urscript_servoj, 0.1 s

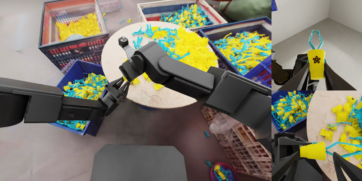R joints -45 14 69 -102 -39 -31 76, 533 48 200, 37 32 -87, 67 -74 0, 65. L joints 45 -30 -111 78 -110 -20 -75, 524 69 154, 63 -63 46, 70 71 1, 27. Torso joints 120. Base. Camera 217 23 596, 49 1 -87, 2 -100 0
servoj([-0.7853, 0.2448, 1.2064, -1.7763, -0.6865, -0.5465, 1.3349]) # right
rq_move(88) # right
servoj([0.7893, -0.5190, -1.9428, 1.3527, -1.9281, -0.3553, -1.3166]) # left
rq_move(185) # left
set_torso([0.120])
set_base([0.000, 0.000, 0.0000])

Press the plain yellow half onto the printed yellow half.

servoj([-0.8181, 0.2448, 1.1957, -1.7898, -0.6880, -0.5572, 1.3465]) # right
rq_move(94) # right
rq_move(255) # left
set_base([0.000, 0.000, 0.0001])
